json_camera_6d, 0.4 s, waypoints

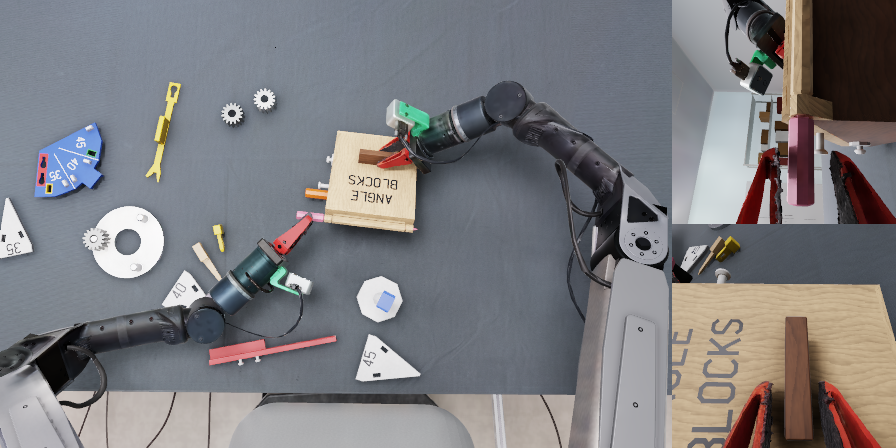R 91 -117 925, -79 27 55, 11 -83 55, 23. L -53 -1 890, 73 -68 7, 2 12 99, 28. Camera 995, -1 -11 -99
{"right": {"position": [0.091, -0.117, 0.925], "rotation": [-0.608, -0.494, -0.621, 0.106, -0.826, 0.553], "gripper": 0.023}, "left": {"position": [-0.053, -0.001, 0.890], "rotation": [0.686, 0.720, -0.100, 0.021, 0.117, 0.993], "gripper": 0.028}}

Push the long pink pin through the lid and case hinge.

{"right": {"position": [0.091, -0.117, 0.925], "rotation": [-0.608, -0.494, -0.621, 0.106, -0.826, 0.553], "gripper": 0.023}, "left": {"position": [-0.050, -0.006, 0.889], "rotation": [0.683, 0.724, -0.095, 0.020, 0.112, 0.994], "gripper": 0.028}}
